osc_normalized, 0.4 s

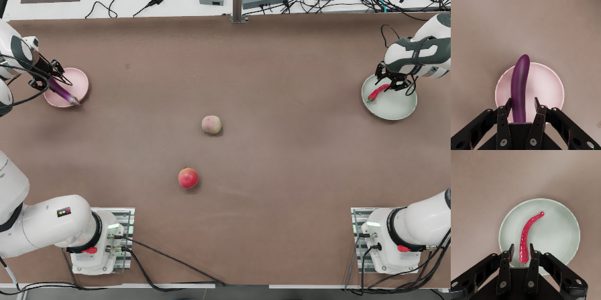R 558 -593 61, 0 2 -100, -74 -67 -2, 42. L 594 773 65, 0 1 -100, 78 -63 0, 57. Camera -28 31 1059, 30 3 -95, -1 -100 -3

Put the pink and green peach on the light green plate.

[-0.115, 0.631, 0.193, -0.004, -0.012, 0.383, -1.00, -0.001, -0.002, 0.355, -0.003, 0.000, -0.004, -0.30]
